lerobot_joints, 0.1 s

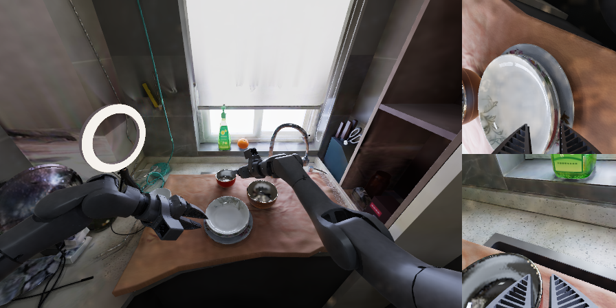R joints -14 -3 -17 -62 9 -45 20, 773 4 61, 63 48 -61, 49 -86 -16, 17. L joints 63 61 -1 -125 28 -25 -57, 437 136 107, 35 -53 -77, -45 62 -64, 30. Base. Camera 51 25 650, 84 0 -55, 0 -100 0
{"right_j1.pos": -14.1, "right_j2.pos": -2.6, "right_j3.pos": -17.5, "right_j4.pos": -62.2, "right_j5.pos": 8.7, "right_j6.pos": -45.0, "right_j7.pos": 20.5, "right_grip.pos": 14, "left_j1.pos": 63.3, "left_j2.pos": 60.8, "left_j3.pos": -0.7, "left_j4.pos": -124.9, "left_j5.pos": 27.6, "left_j6.pos": -25.0, "left_j7.pos": -56.5, "left_grip.pos": 25, "forward.pos": 0.0, "left.pos": 0.0, "turn_left.pos": 0.0}

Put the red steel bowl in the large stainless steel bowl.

{"right_j1.pos": -13.8, "right_j2.pos": -2.4, "right_j3.pos": -17.6, "right_j4.pos": -61.5, "right_j5.pos": 8.6, "right_j6.pos": -44.0, "right_j7.pos": 20.4, "right_grip.pos": 0, "left_j1.pos": 63.3, "left_j2.pos": 60.8, "left_j3.pos": -0.7, "left_j4.pos": -124.9, "left_j5.pos": 27.6, "left_j6.pos": -25.0, "left_j7.pos": -56.5, "left_grip.pos": 25, "forward.pos": -0.1, "left.pos": 0.1, "turn_left.pos": 0.0}
